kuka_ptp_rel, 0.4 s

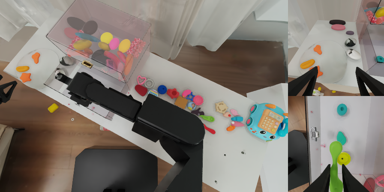R joints -69 15 79 -82 -69 0 77, 478 34 142, 10 23 -97, 91 -42 0, 20. L joints 17 -34 9 87 41 -29 -50, 522 373 163, 83 -31 -46, -35 -94 0, 68. Camera 339 -188 686, 24 0 -97, 2 -100 1

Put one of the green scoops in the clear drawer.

R: PTP_REL {A1 0.18, A2 -8.48, A3 6.05, A4 14.81, A5 -0.28, A6 3.90, A7 -8.41}
R: GRIP(14.6)
L: GRIP(69.2)
